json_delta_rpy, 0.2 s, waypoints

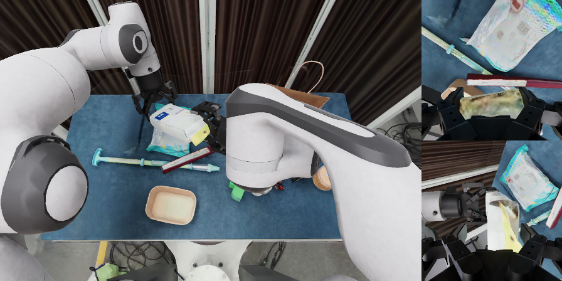R 480 21 301, 49 69 -54, -53 -25 -81, 76. L 577 156 187, -45 -17 -87, 57 -81 -13, 75. Camera 175 -19 872, 41 1 -91, 2 -100 -1

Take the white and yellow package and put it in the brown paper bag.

{"right": {"rotation": {"roll": 0.1, "pitch": 0.0, "yaw": 0.0}, "grip": 0.43}, "left": {"position": {"x": 0.2, "y": 0.0, "z": 0.1}, "rotation": {"roll": 0.0, "pitch": -0.1, "yaw": 0.0}, "grip": 0.65}}
